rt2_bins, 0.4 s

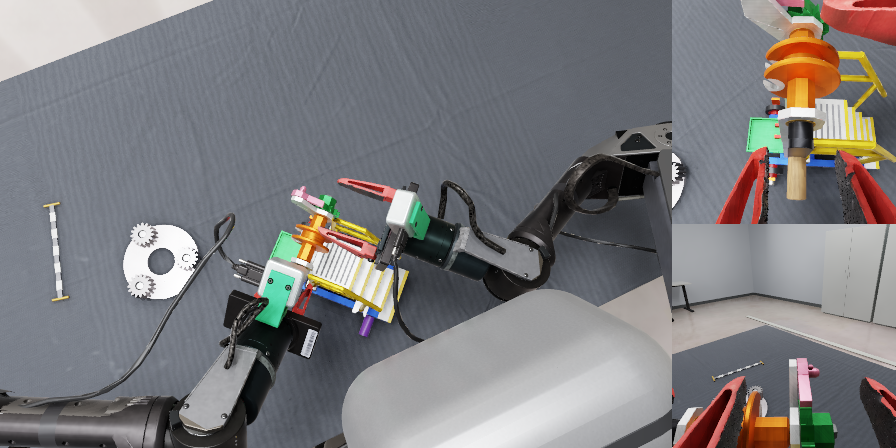R 366 -11 304, 73 68 2, 68 -73 -2, 63. L 306 88 282, 48 -51 -71, -73 -68 -1, 33. Camera 217 68 923, 21 -10 -97, -44 -90 0

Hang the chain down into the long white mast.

0 129 127 130 127 128 127 1 128 128 128 128 128 127 163
